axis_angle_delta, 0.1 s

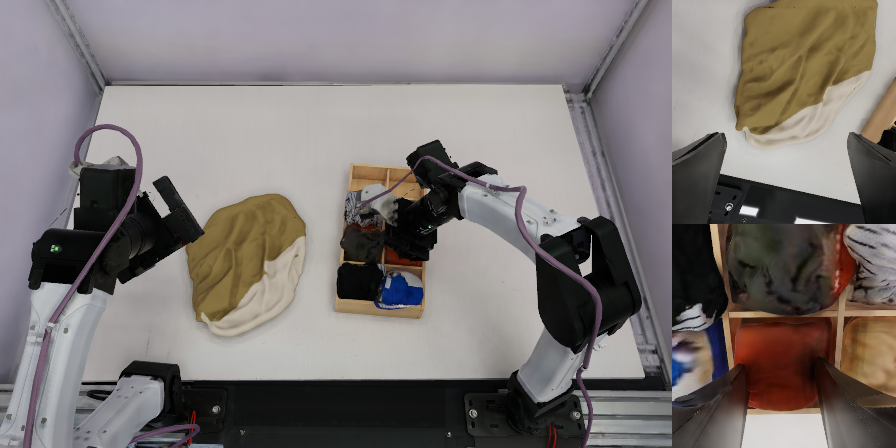R 291 -107 60, 4 49 -87, 100 -9 -1, 43. L 214 278 220, 64 3 -77, 43 -84 32, 86. Camera -171 13 947, 50 1 -87, 2 -100 0

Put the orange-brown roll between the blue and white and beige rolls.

right position: 0.0 0.0 0.0; rotation: -0.84 0.52 -0.15 0.1; gripper: 0.2
left position: 0.0 0.0 0.0; rotation: 0.39 -0.77 -0.50 0.1; gripper: 8.7
